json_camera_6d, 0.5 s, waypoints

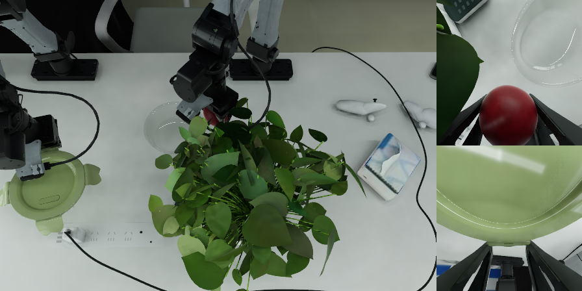R -410 2 781, -5 34 94, -97 22 -13, 53. L -6 -76 834, 4 58 81, -71 -56 44, 64. Camera 834, 1 -46 -89
{"right": {"position": [-0.410, 0.002, 0.781], "rotation": [0.253, 0.914, -0.318, -0.966, 0.222, -0.130], "gripper": 0.053}, "left": {"position": [-0.006, -0.076, 0.834], "rotation": [-0.706, 0.591, -0.390, -0.707, -0.556, 0.436], "gripper": 0.064}}

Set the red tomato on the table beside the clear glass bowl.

{"right": {"position": [-0.405, 0.000, 0.782], "rotation": [0.266, 0.911, -0.317, -0.963, 0.234, -0.136], "gripper": 0.040}, "left": {"position": [0.030, -0.037, 0.915], "rotation": [-0.762, 0.533, -0.368, -0.648, -0.611, 0.455], "gripper": 0.062}}
